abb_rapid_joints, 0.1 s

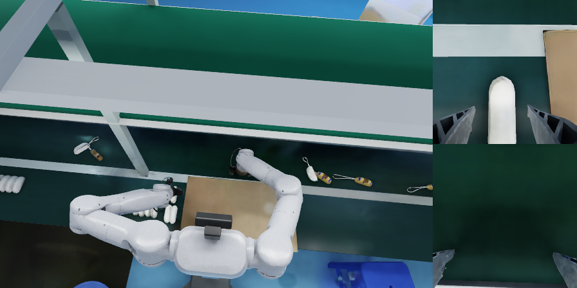R joints -18 -67 -20 -61 143 36 -44, 486 -128 13, 9 0 -100, 0 -100 0, 82. L joints 21 -15 23 -124 -110 10 48, 328 244 78, 42 0 -91, 0 -100 0, 45. Camera -104 -5 1395, 50 2 -87, 9 -100 2
T_ROB_R: MoveAbsJ [-18.2,-66.7,-20.4,-60.8,142.7,36.2,-44.0], vmax, fine, tool0;
T_ROB_R: g_MoveTo 82.2;
T_ROB_L: MoveAbsJ [21.0,-15.1,23.1,-123.7,-110.1,10.5,48.0], vmax, fine, tool0;
T_ROB_L: g_MoveTo 44.6;

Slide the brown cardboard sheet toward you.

T_ROB_R: MoveAbsJ [-18.1,-66.6,-20.3,-61.0,142.7,36.2,-43.9], vmax, fine, tool0;
T_ROB_L: g_MoveTo 44.1;
